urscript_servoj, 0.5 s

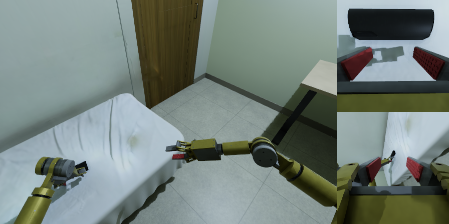R joints -76 74 -140 108 53 -46 -126, 448 -12 278, 20 88 -43, -4 -43 -90, 57. L joints -88 -97 94 -99 18 81 -37, 442 514 27, 28 19 -94, 56 -83 0, 81. Torso joints 134. Base. Camera 59 0 888, 73 0 -68, 0 -100 0
servoj([-1.3209, 1.2840, -2.4354, 1.8855, 0.9170, -0.8008, -2.2043]) # right
rq_move(81) # right
servoj([-1.5274, -1.6853, 1.6345, -1.7256, 0.3201, 1.4125, -0.6394]) # left
rq_move(5) # left
set_torso([0.134])
set_base([0.000, 0.000, 0.0000])

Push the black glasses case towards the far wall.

rq_move(72) # right
servoj([-1.6149, -1.6213, 1.6302, -1.5479, 0.2690, 1.3350, -0.7093]) # left
rq_move(0) # left
set_base([0.000, 0.000, 0.0002])
